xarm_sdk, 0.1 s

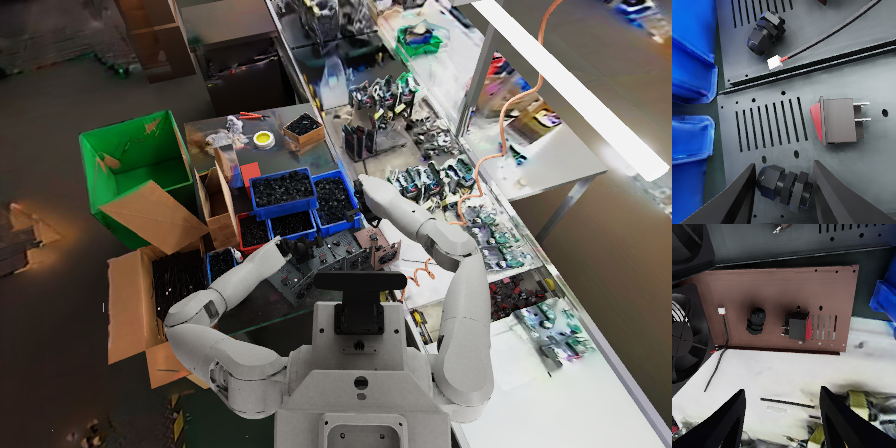R 708 -75 143, -11 -20 -97, 91 38 -18, 49. L 622 173 36, 36 -45 -81, -92 -33 -23, 38. Camera -175 23 1475, 55 3 -84, 3 -100 -2
right.set_servo_cartesian([708.0, -75.3, 143.3, -169.6, 7.8, 114.2])
right.set_gripper_position(463)
left.set_servo_cartesian([622.4, 172.6, 35.6, -164.4, -32.4, -79.0])
left.set_gripper_position(361)

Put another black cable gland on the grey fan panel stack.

right.set_servo_cartesian([707.8, -75.3, 143.3, -169.6, 7.8, 114.2])
right.set_gripper_position(474)
left.set_servo_cartesian([624.7, 173.2, 31.8, -163.8, -32.4, -79.0])
left.set_gripper_position(0)
